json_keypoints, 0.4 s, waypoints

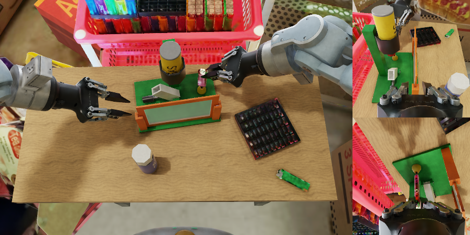R 514 -69 624, 19 69 -70, -96 26 0, 9. L 413 111 669, 10 -70 -71, -99 -13 0, 29. Camera 136 -29 1364, 34 4 -94, -1 -100 -4
{"right": {"points": [491.2, -151.0, 708.2, 527.9, -72.5, 624.0, 499.7, -64.7, 624.0]}, "left": {"points": [401.6, 194.6, 753.7, 388.9, 107.5, 668.5, 437.7, 114.1, 668.7]}}

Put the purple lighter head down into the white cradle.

{"right": {"points": [491.6, -151.2, 703.5, 523.9, -71.4, 619.4, 504.6, -66.1, 619.4]}, "left": {"points": [400.5, 194.0, 754.8, 386.7, 106.8, 669.6, 436.8, 113.7, 669.5]}}
